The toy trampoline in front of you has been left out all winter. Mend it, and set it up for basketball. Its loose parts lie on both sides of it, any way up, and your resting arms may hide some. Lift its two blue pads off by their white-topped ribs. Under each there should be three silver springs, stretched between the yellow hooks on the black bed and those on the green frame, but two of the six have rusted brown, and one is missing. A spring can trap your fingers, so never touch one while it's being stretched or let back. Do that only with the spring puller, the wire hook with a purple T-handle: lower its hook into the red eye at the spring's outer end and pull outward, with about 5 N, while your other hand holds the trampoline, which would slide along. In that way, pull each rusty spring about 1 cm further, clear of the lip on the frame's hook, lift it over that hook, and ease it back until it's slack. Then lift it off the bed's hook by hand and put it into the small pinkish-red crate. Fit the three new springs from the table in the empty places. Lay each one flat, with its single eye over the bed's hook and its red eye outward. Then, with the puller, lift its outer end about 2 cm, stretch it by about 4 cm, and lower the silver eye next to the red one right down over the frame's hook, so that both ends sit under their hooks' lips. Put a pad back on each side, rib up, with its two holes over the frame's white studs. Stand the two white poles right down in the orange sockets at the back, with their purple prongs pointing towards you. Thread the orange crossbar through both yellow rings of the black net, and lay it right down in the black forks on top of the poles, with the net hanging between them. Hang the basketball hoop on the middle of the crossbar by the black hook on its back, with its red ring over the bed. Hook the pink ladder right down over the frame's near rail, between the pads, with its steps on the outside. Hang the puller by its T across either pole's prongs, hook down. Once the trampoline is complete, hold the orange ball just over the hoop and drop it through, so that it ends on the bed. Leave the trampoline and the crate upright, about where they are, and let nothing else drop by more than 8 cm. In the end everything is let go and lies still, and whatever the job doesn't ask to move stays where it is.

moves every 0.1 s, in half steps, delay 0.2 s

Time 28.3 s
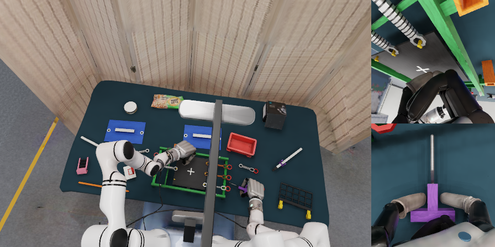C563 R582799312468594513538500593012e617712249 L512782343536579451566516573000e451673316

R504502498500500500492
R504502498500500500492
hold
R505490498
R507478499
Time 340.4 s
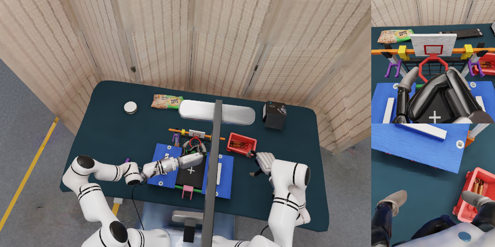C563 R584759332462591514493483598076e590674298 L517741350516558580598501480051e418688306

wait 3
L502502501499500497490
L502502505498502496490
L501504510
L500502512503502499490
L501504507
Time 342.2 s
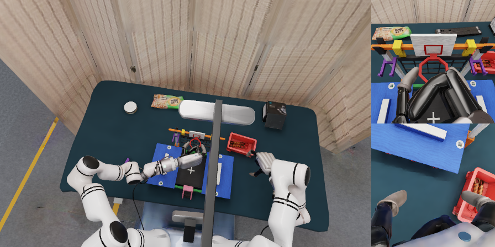C563 R584759332462591514493483598076e590674298 L518746351518559579598498478051e420691306

L499508502
L499506502
hold
hold
hold
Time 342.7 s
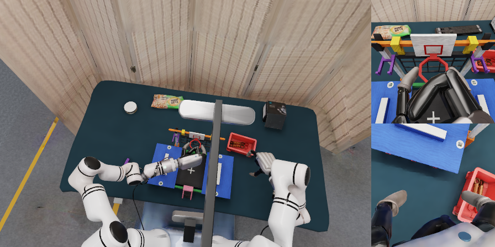C563 R584759332462591514493483598076e590674298 L518748351519559579598498478051e421693306

L499500502500500500514
L499500502500500500510
L498498499500500500523
L498498499500500500518
L497496489500500500510
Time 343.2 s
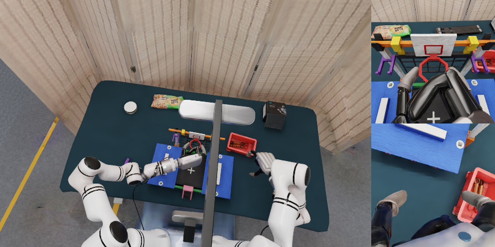C563 R584759332462591514493483598076e590674298 L518748351519559579598498478057e420693306

L494494478
L491494467
L488494464
L491494467
L492496473
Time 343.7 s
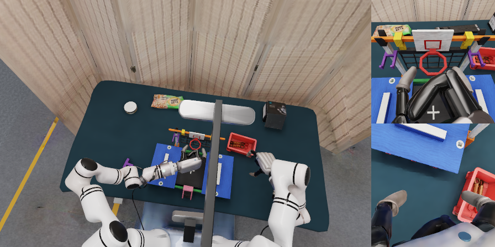C563 R584759332462591514493483598076e590674298 L517746345519558579598498478064e417693304

L492490482497498498500
L493482489492494498500
L489482487487486495500
L487488479481480489500
L481504473475476488500
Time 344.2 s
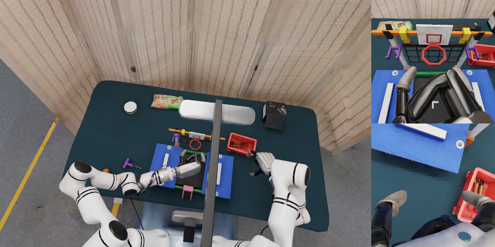C563 R584759332462591514493483598076e590674298 L515742340516561578598496483064e413694300

L477510471471474486500
L468518475470474483500
L463520479472472484500
L451530486473472487500
L447536488472474484500
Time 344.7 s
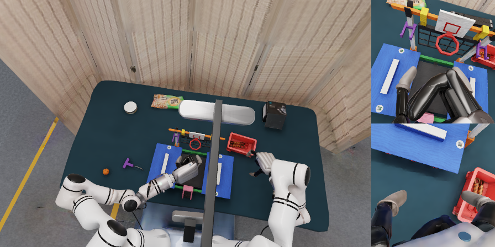C563 R584759332462591514493483598076e590674298 L506746334507577564598482510064e407702290

L439538498475474488500
L439538502478478490500
L452530503484484491500
L448530507487484495500
L442534509483482493500
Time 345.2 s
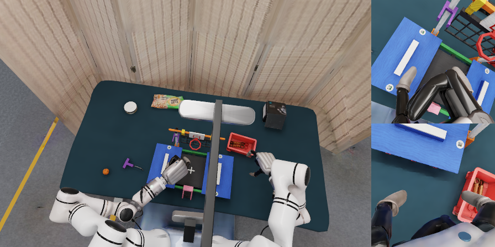C563 R584759332462591514493483598076e590674298 L494754334505587550592476531064e402705281

L439536511485482494500
L439536511485482494500
L438536513485482494500e490484494
L435538514485482494500e490482497
L460522510490490497500
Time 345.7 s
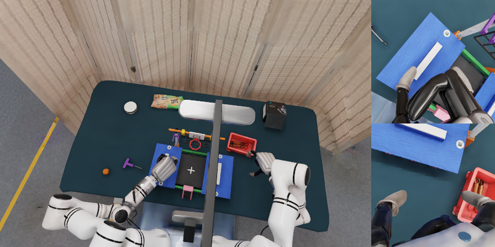C563 R584759332462591514493483598076e590674298 L480763336506593537584475549064e399704277

L458522509490490497500
L447530512485486494500
L434536515484482496500
L460520510492488498500
L458520509490488497500
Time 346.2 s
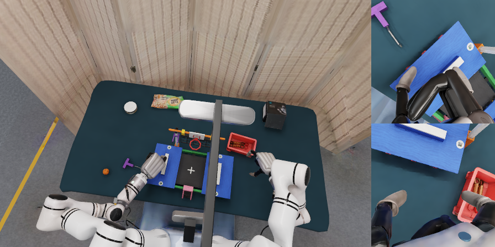C563 R584759332462591514493483598076e590674298 L466771339507596526575478563064e396700276

L447528512486484492500
L434532515485482494500
L437532515483482493500
L434530515482480492500
L442526513484484496500
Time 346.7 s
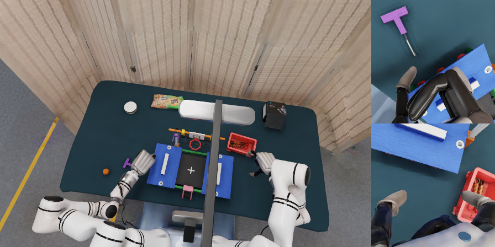C563 R584759332462591514493483598076e590674298 L454777341511598515565481574064e395697274

L443524511484482496500
L441524510482480492500
L450518511485484494500
L457514510487486495500
L464514507488486493500
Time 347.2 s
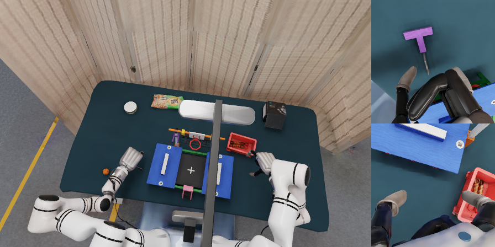C563 R584759332462591514493483598076e590674298 L440784344516599502550490586064e394693275

L464512507489488496500
L472510505490490497500e502486513
L481504505494494499500
L485506503494496499500
L486506501495494497500
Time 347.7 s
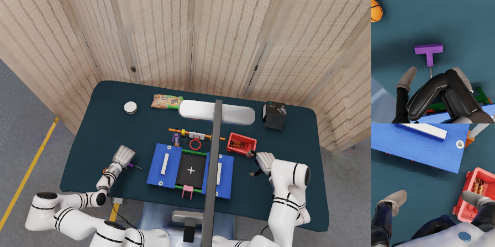C563 R584759332462591514493483598076e590674298 L432787345521598495541496591064e394690276

L485504503497494498500
L486504504497496498500
L485504503494496499500
L487502502496496500500
L492500502
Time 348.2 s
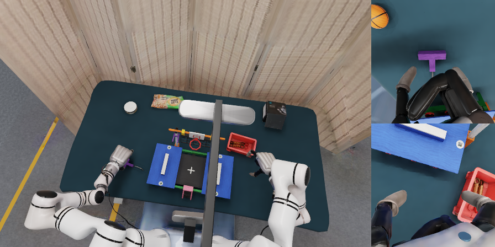C563 R584759332462591514493483598076e590674298 L429788345523597491537499593064e394689277

L496500502
hold
hold
hold
L499508502499498497500
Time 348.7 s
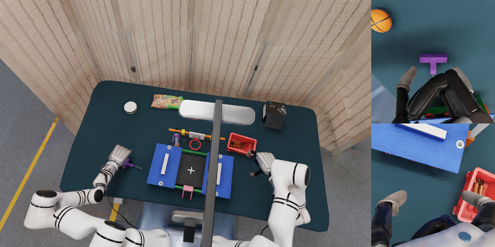C563 R584759332462591514493483598076e590674298 L428789346524597491536500593064e394690277

L499518502
L501528498
L502532497
L500532496
L499528497
L501520498
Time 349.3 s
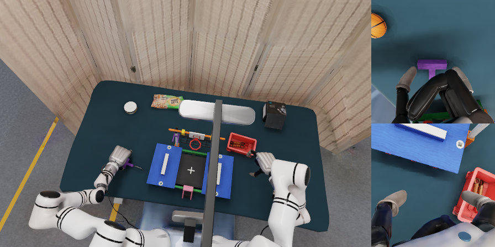C563 R584759332462591514493483598076e590674298 L428794346524597492535499594065e395693277

L502514497
L502508497500502500492
L502504497500502500492
hold
hold
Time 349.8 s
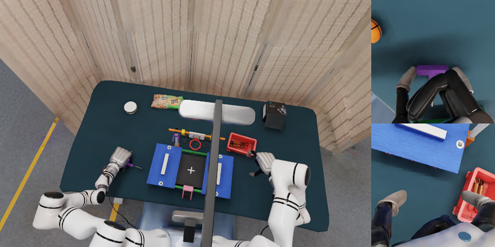C563 R584759332462591514493483598076e590674298 L428797346524597491536499593064e396696277

hold
hold
L501500498498500499460
L501500498498500499460
L500500500499500502460
L500500500499500502460
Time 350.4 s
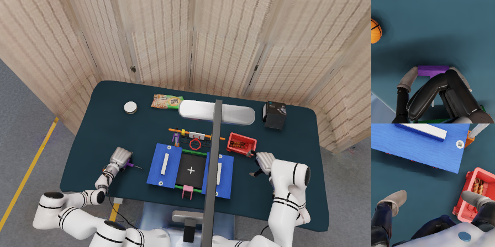C563 R584759332462591514493483598076e590674298 L428797346524597491536500593054e396696277

L500500500500500500460
hold
hold
L497482501
L500466500
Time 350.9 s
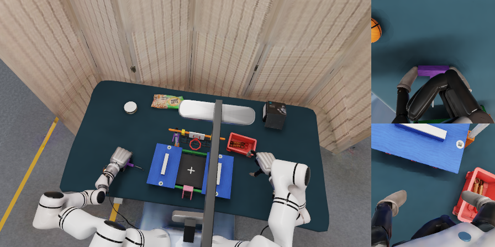C563 R584759332462591514493483598076e590674298 L428797346524597491536500593054e395695277

L498454503
L498454503
L498472503
L501490503
hold
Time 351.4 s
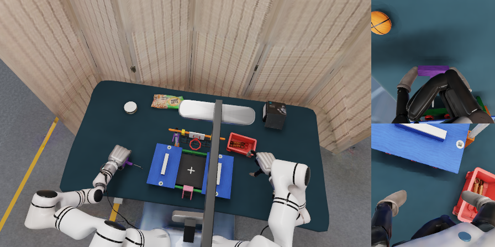C563 R584759332462591514493483598076e590674298 L427789346524597491536500593054e394688277

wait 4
L510474503503508499490
L519452504507516499490
L525426505513526501490
L530414501513530501490
L525410496518532501490
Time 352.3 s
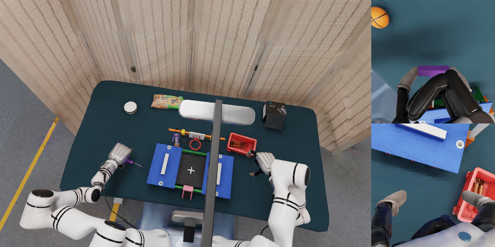C563 R584759332462591514493483598076e590674298 L432780346525597492546496589054e393682276

L526414491522532501490
L522428481524530502490
L521436475524528502490
L518448471526526503490
L518454469529524502490
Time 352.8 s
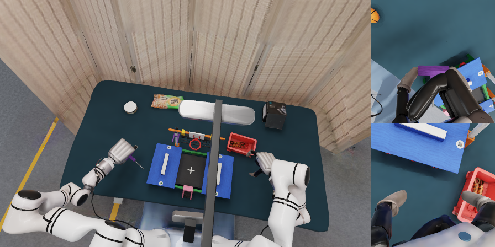C563 R584759332462591514493483598076e590674298 L439759344524597504568480571054e391671272

L519464467530522503490
L518470469530518503490
L522480469530516503490
L523486472531516506490
L529490477531516506490e497538494
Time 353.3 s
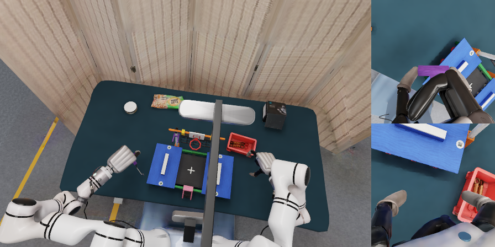C563 R584759332462591514493483598076e590674298 L444749337522594528581467549054e390673267

L531492481531514506490
L537496487531514506490
L539498492532512509490
L542496499532512509490
L546498501532512509490
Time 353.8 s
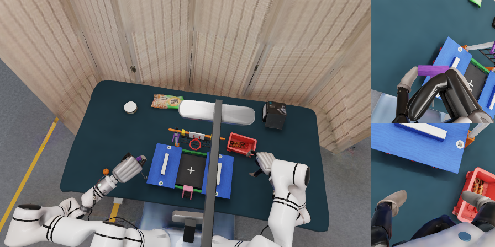C563 R584759332462591514493483598076e590674298 L453747333519582554590463525054e390684266

L549498507533512512490
L554500510531512511490
L556500515532512513490
L558502519532512513490
L559502522532510513490
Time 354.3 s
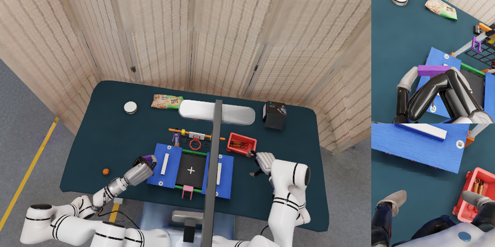C563 R584759332462591514493483598076e590674298 L464746336517567573595469507054e392694269

L562502524532510513490
L565502527531512515490
L566502530530512517490
L564502529528510516490
L557502525524508514490
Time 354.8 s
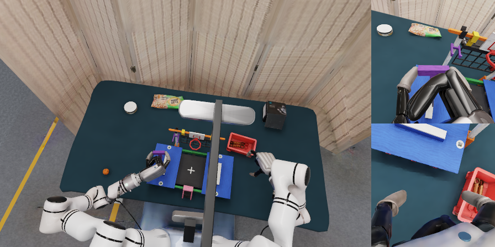C563 R584759332462591514493483598076e590674298 L479746343516545588598483491054e398703276

L542502519519506511490
L532502516514506508490e523508532
L528504516512506507490e523506529
L524504514509504505490
L521502512507502504490
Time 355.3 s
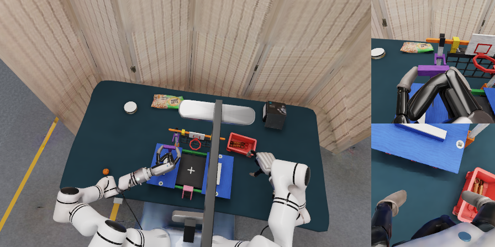C563 R584759332462591514493483598076e590674298 L489746348517532593598495483054e404707283

L516502509507502504490
L509502505
L508504507
L508504509502502501490
L508502509
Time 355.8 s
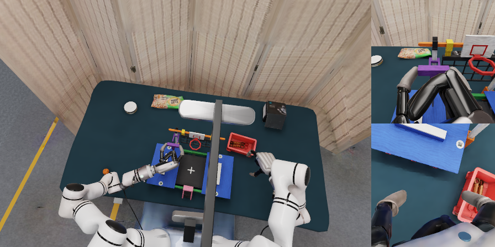C563 R584759332462591514493483598076e590674298 L492747351518528594598499482054e407708287

L508502509503502502490
L506502506
L503502502
hold
hold
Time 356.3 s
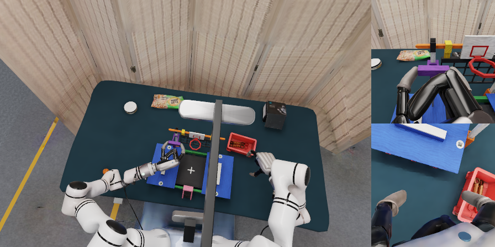C563 R584759332462591514493483598076e590674298 L493747353518526595598500481054e409709288

hold
L502500504
L504500509
L503500506
L502502508499500497490
L502502513
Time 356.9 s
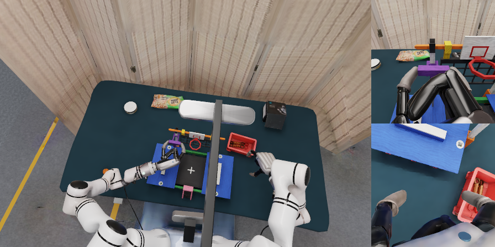C563 R584759332462591514493483598076e590674298 L494747354518526595598500481054e410709289

L504500514
L503500511
L500500512500502500490
L502500513
L502500513
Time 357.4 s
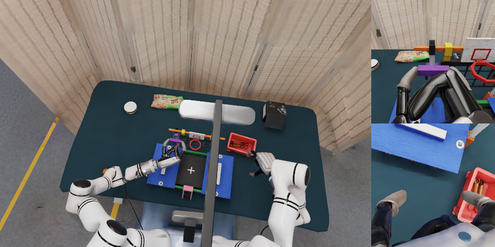C563 R584759332462591514493483598076e590674298 L494747357519527594598499480054e412710291

L503502511
L503502511499502497490
L503504511
L503504511
L503508506
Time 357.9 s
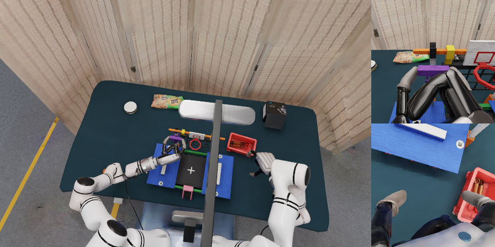C563 R584759332462591514493483598076e590674298 L495748360520527594598498479054e415711292

L502512505
L503510502
L503508499
L501508498
L501508498
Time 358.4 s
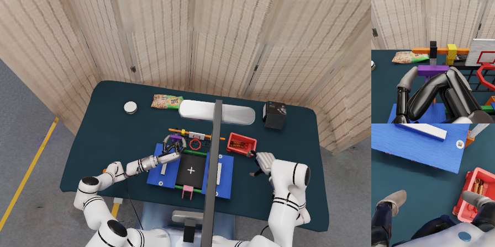C563 R584759332462591514493483598076e590674298 L495750362520526594598498479054e417712293

L502504497
hold
hold
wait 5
L500500500500500500514
L500500500500500500510
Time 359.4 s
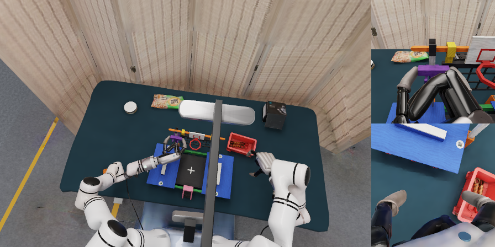C563 R584759332462591514493483598076e590674298 L495750361521527594598498479054e418713293

L500500500500500500519
L500500500500500500515
L497496489500500500509
L494494478
L490494469
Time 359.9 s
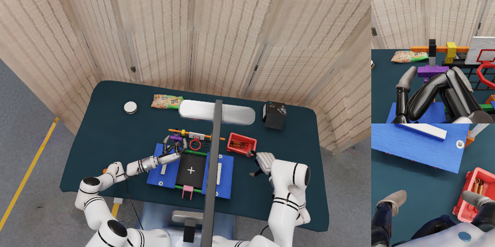C563 R584759332462591514493483598077e590674298 L495750360521526594598498479064e417712292

L490494465
L491496467
L490496474
L492482486499500502477
L495468497499500502477
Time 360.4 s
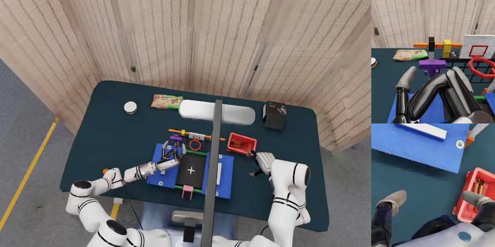C563 R584759332462591514493483598077e590674298 L494748352521527594598498479062e410709289

L483468502494494499489
L469474498490490497500
L448500494481488496500
L436520491477484496500
L449520492483488497500
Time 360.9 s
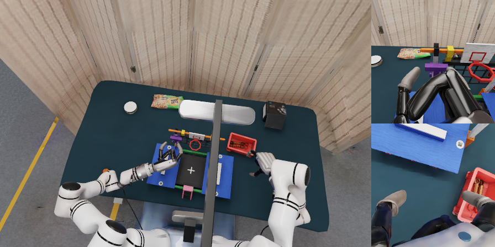C563 R584759332462591514493483598077e590674298 L488742350518534593598494483047e404704285

L452522491481488496500
L441526490478484494500
L443528491480486495500
L443528491480486495500e486484485
L439530491477484496500e484480484
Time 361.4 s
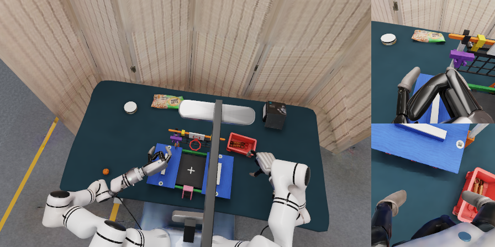C563 R584759332462591514493483598077e590674298 L475749347509549586599489497047e398701278

L446528490479486497500
L446526490480486495500
L438530488476486493500
L444526489480486495500
L443526491480486498500
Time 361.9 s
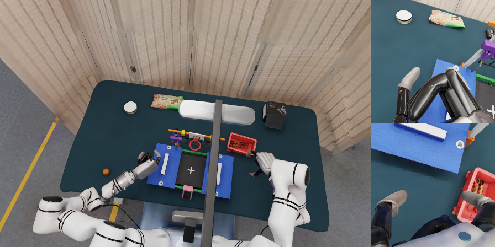C563 R584759332462591514493483598077e590674298 L459757344501567574598484513047e394697273

L440530489477486496500
L443526491480486498500
L443526491480486498500
L438530488477484496500
L443526491481486496500
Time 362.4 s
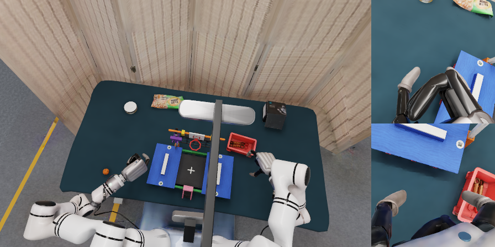C563 R584759332462591514493483598077e590674298 L446764341496580560595484527047e392693269

L443526491481486496500
L437530490477486496500
L440526492480488498500
L440524492482486499500
L438528488477484496500
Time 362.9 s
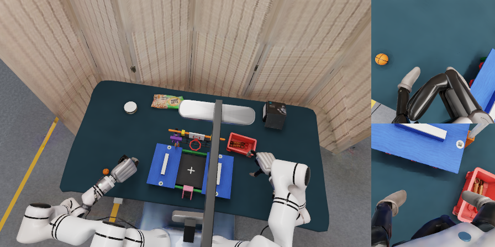C563 R584759332462591514493483598077e590674298 L433770338493589545591487540047e391689268

L441528490480486498500
L442526493480488498500
L440530489477486496500
L441524494482488499500
L453522494485490498500
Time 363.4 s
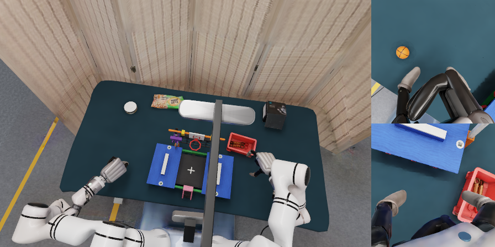C563 R584759332462591514493483598077e590674298 L419778335494597525584492553047e390687268

L461520496487490499500
L465518496489492499500
L471514498491494500500
L479512497493496501500e504500514
L485512498494496499500e504504514
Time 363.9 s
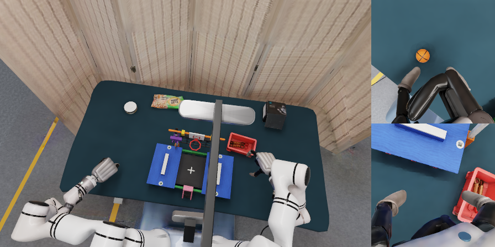C563 R584759332462591514493483598077e590674298 L409783333494599513580497560047e390686269

L487510502
L492510502498498499500
L493510501497498498500
L493510501496498500500
L493510501
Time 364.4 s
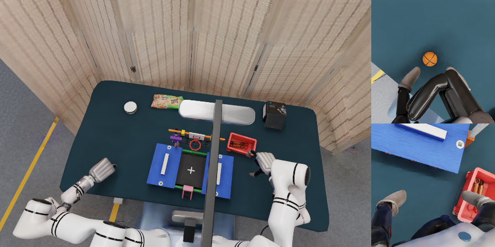C563 R584759332462591514493483598077e590674298 L405785332495600508578499563047e391688271

L496508500
hold
hold
hold
hold
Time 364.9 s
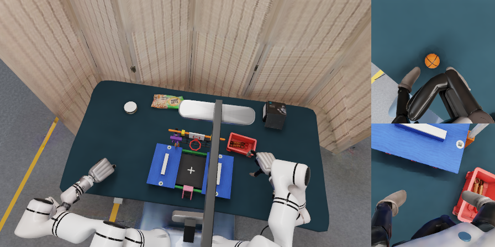C563 R584759332462591514493483598077e590674298 L405787332494600507578500563047e392689271

L499510502498498499500
L498518503
L497528505
L496532507
L499530506
L502526505
L502518504
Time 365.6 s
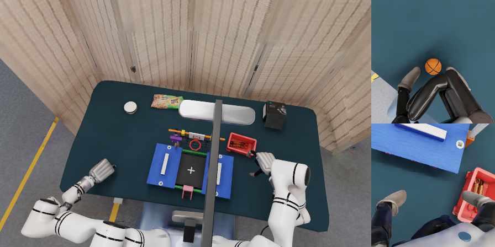C563 R584759332462591514493483598077e590674298 L403793333494600506577500564047e393695271

L502512504
L501504503501502498491
L502500501500502500491
hold
hold
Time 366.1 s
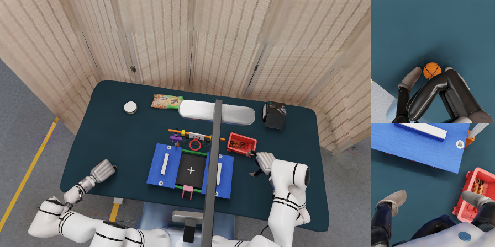C563 R584759332462591514493483598077e590674298 L404796334495600506578500563038e395699271

hold
hold
L499500502500500500464
L499500502500500500464
L500500500500500500475
